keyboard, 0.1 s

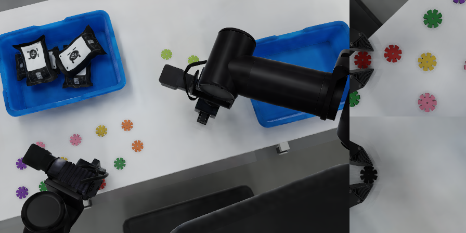R 86 996 241, 0 100 0, 38 0 93, 31. L -209 995 48, 1 100 0, 45 0 89, 31. Camera 1008, 0 97 22, 100 0 0

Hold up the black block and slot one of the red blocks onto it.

R> a1 r11 x15 L> d1 r12 w2 x15
